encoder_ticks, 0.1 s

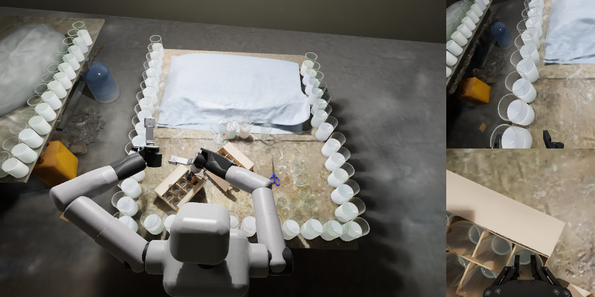R joints 75 -3 -98 -53 56 50 27, 473 150 60, 9 33 -94, 97 -25 0, 17. L joints -126 53 133 -109 -141 21 69, 513 358 285, 55 43 -71, 24 -90 -37, 70. Camera -105 -32 1320, 52 -1 -85, 3 -100 2
2900,2017,930,1449,2684,2617,2359,17,619,2652,3567,813,445,2292,2837,70

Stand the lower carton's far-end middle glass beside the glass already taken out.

2921,2023,939,1430,2692,2638,2362,35,619,2652,3567,813,445,2292,2837,70
